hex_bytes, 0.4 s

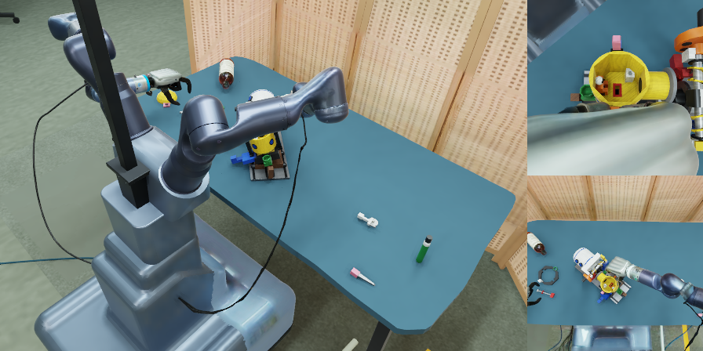R 46 834 1105, -41 91 -8, -11 4 99, 12, tips -9 95 112, -27 107 145, -30 77 98, -43 78 81, -58 81 72. L -282 866 1321, 57 82 -5, 56 -35 75, 56, tips -2 84 128, 14 128 150, 17 78 90, 32 83 76, 51 85 69. Camera 994, 1 69 72, 100 -1 0

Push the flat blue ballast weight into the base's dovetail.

76F80B8078038FC7E4FFF8008008008008008008008008008008008008008008008008008008008008005D0800800800800800800800800800800800800800800800
